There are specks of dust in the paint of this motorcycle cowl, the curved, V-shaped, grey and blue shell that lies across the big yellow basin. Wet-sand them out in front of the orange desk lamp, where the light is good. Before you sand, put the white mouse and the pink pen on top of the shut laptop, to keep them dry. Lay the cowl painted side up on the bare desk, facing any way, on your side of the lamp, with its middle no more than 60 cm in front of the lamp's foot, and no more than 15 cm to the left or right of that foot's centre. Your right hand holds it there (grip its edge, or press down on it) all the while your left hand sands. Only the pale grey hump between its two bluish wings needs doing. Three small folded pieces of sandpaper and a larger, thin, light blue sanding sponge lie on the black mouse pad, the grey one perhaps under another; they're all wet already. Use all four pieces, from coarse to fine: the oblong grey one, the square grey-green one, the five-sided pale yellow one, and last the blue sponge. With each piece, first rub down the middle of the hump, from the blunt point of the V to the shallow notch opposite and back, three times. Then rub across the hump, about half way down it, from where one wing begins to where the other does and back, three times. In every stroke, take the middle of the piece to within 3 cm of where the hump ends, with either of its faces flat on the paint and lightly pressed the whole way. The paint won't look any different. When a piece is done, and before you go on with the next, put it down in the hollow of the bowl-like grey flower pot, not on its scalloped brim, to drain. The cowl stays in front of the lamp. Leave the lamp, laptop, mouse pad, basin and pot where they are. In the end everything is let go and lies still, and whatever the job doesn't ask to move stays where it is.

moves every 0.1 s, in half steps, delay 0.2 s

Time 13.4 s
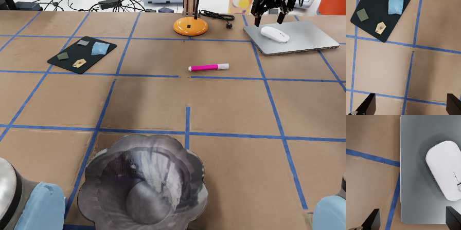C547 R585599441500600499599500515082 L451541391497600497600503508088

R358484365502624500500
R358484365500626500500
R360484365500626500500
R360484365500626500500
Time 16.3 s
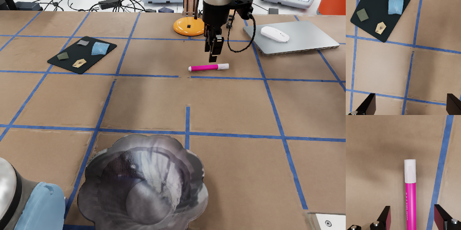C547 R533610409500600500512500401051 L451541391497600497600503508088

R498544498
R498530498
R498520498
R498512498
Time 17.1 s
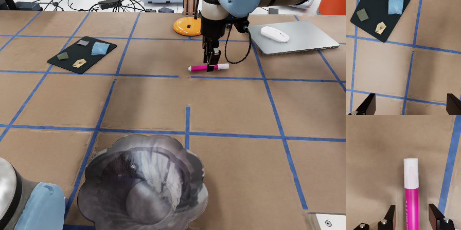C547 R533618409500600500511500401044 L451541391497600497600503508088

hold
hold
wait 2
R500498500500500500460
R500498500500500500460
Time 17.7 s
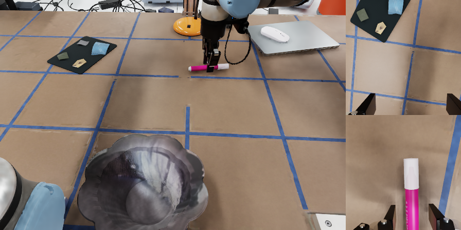C547 R533618409500600500511500401044 L451541391497600497600503508088

R500498500500500500460
hold
R500498500500500500467
R500498500500500500481
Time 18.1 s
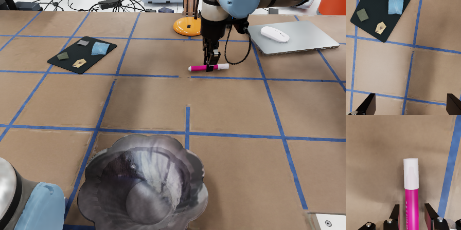C547 R533618409500600500511500401027 L451541391497600497600503508088

R500498500500500500483
R500498500500500500483
R500498500500500500483
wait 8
R500474500
R500446500
R510414505500502500490
R521388512500506500490
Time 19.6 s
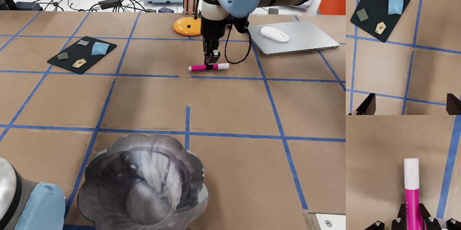C547 R533617409500600500511500401018 L451541391497600497600503508088

R557398531500516500490
R590414549500524500490
R630442567500536500490
R659466583500544500490
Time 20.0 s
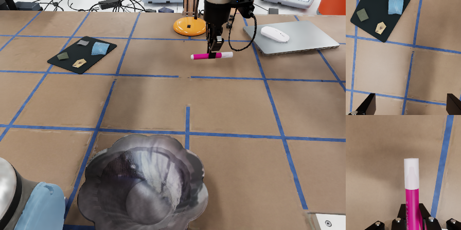C547 R535606411500600500509500400018 L451541391497600497600503508088

R678482593500550500490
R691494600500554500490
R697502602498556500490
R699504604498556500490
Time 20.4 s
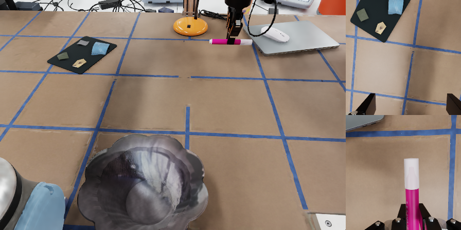C547 R553600420500600501492501400018 L451541391497600497600503508088

R701506604498556500490
R701506604498556500490
R701506604498556500490
R701506604500558500490
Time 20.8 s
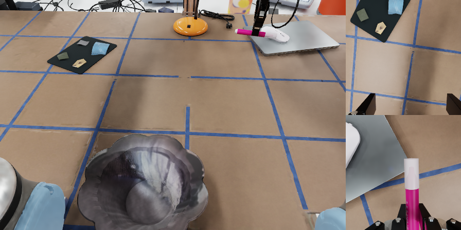C547 R576600433500600500470500405018 L451541391497600497600503508088

R701506604500558500490
R701508604500558500490
R697510600498556500490
R693514598498554500490
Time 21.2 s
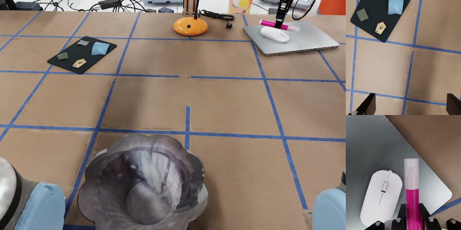C547 R600599446500600500448501415018 L451541391497600497600503508088

R663536583498546500490
R638558567498538500490
R596572546498526500490
R563580529498518500490
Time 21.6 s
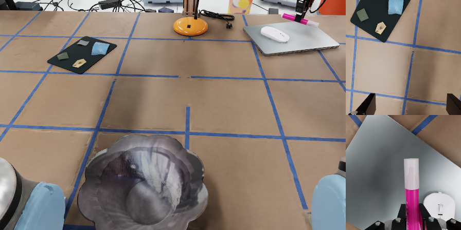C547 R623601458500600500431500428018 L451541391497600497600503508088

R537572515500510502490
R521560506
R510548503
R504540500
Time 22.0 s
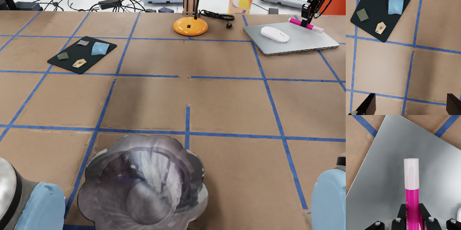C547 R632608463500600500425500434018 L451541391497600497600503508088

R502532498
R500524498
R500518496
R500514496
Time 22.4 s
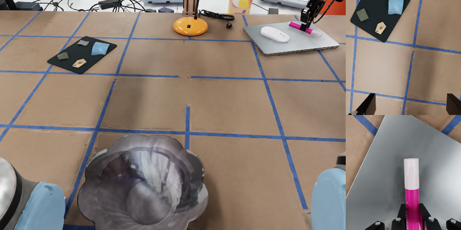C547 R633612463500600501424501435018 L451541391497600497600503508088

R500512496
R500510496
R500508498
R500506498
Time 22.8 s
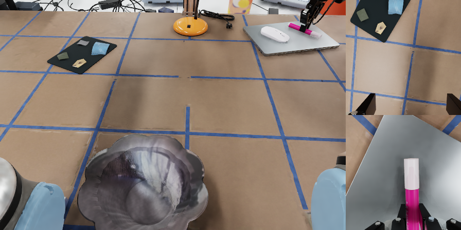C547 R633613463500600501424500435018 L451541391497600497600503508088

hold
hold
hold
hold
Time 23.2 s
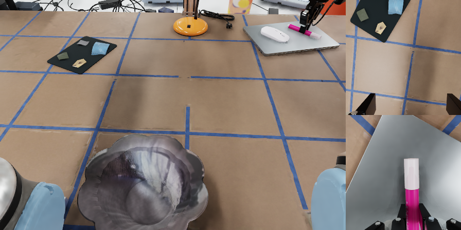C547 R633614463500600500424500435018 L451541391497600497600503508088

R500500500498500498540
R500500500498500498540
R500500500500500498540
R500500500500500498540
R500498502500500500540
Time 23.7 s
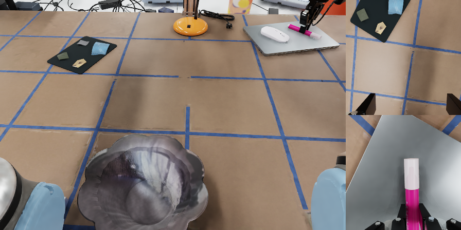C547 R633614463500600500424500435021 L451541391497600497600503508088

R498496502500500500527
R500496502500500500512
R500496502500500500508
hold
